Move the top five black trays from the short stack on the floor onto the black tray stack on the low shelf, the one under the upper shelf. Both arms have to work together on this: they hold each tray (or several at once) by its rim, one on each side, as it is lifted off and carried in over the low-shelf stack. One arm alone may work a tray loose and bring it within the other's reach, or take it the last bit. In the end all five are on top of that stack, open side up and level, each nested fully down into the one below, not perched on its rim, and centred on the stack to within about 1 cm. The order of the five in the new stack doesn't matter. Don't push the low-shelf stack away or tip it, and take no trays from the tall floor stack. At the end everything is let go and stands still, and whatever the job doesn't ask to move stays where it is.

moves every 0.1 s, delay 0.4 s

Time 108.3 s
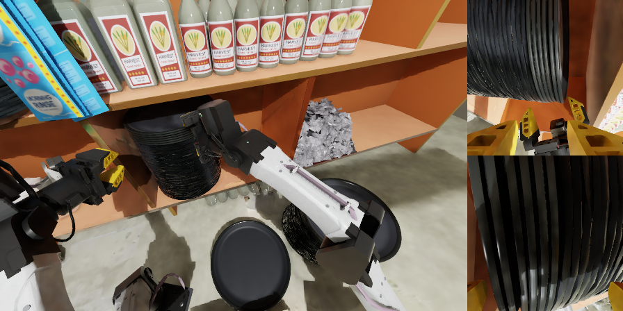C544 R460574356435531570520595476090 L423563320522523595514403520034

R520492478
R516495482
R513498483502499500500
R512498484
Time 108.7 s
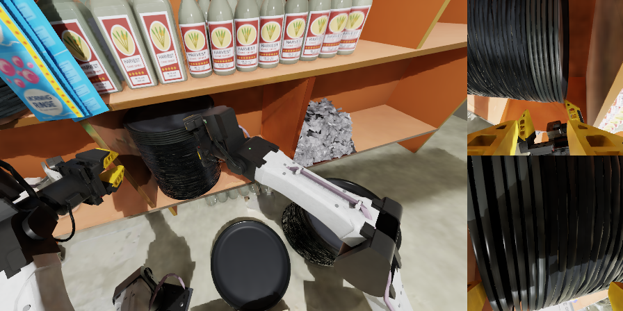C544 R462575354435529570518596478091 L423563320522523595514403520034

R511496485
R509494486
R508493487
R507494487
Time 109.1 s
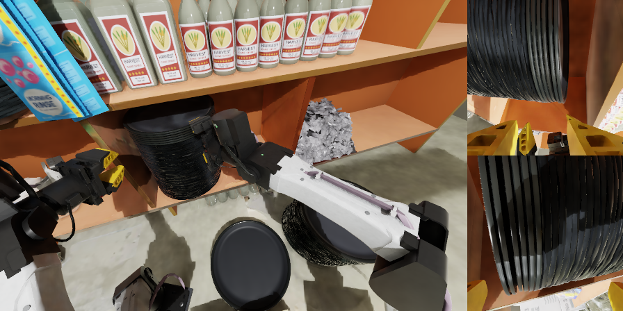C544 R467575349434527570517596478091 L423563320522523595514403520034

R507495487
R507495487
R506495489
R504495492
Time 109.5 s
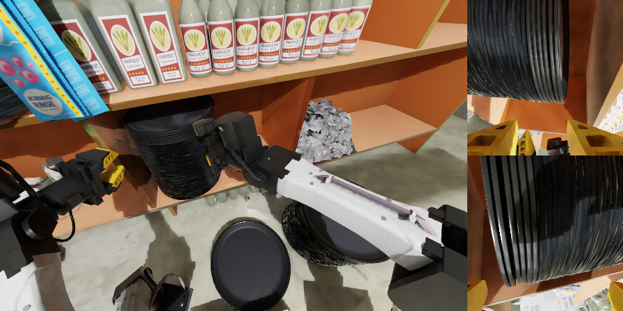C544 R469575346434527570517596479091 L423563320522523595514403520034

R503495494
R503496494
R503496495
R503496494
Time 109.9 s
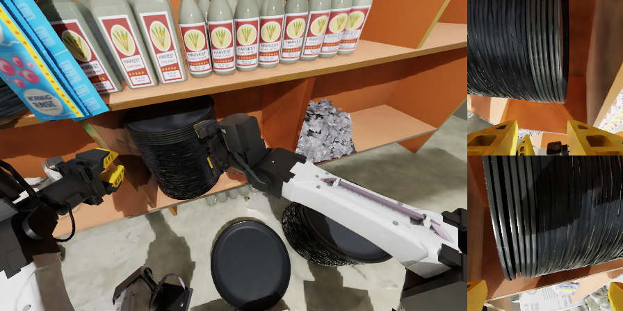C544 R471575344434527570517596479091 L423563320522523595514403520034

R503496494
R503496494
R503496495
R503496494
R503496496
R502497496
R502498497
R502498497
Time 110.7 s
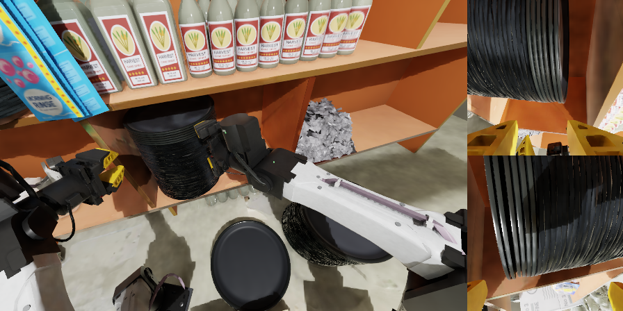C544 R471574344434527570517596479091 L423563320522523595514403520034

R502498497
R502498497
R502498497
R501497497
R501497498
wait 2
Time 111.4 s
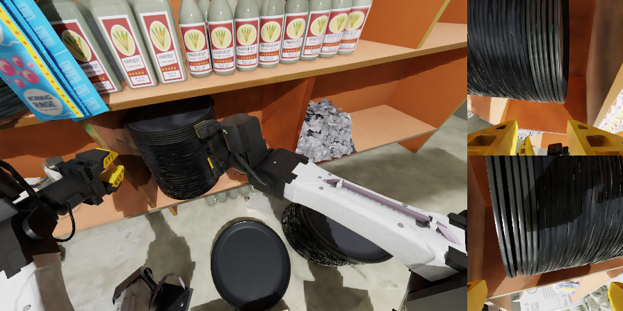C544 R471574343434527570517596479091 L423563320522523595514403520034

hold
hold
hold
hold
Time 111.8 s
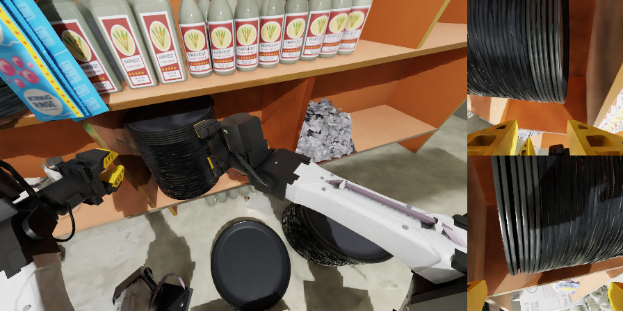C544 R471573342434526570517596480091 L423563320522523595514403520034

hold
hold
hold
hold
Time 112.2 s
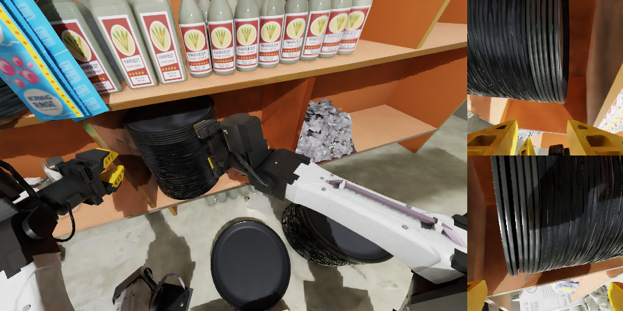C544 R471573342434527570518596480091 L423563320522523595514403520034

hold
hold
hold
hold
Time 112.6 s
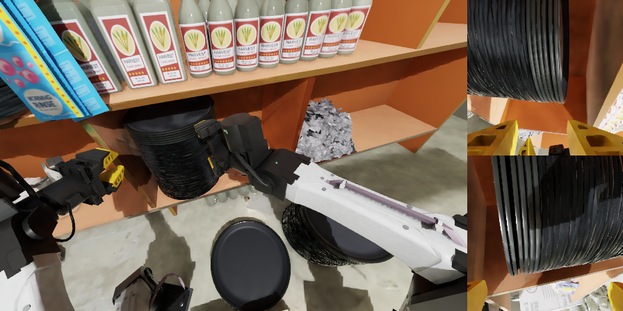C544 R471573342434527570518596480091 L423563320522523595514403520034

done
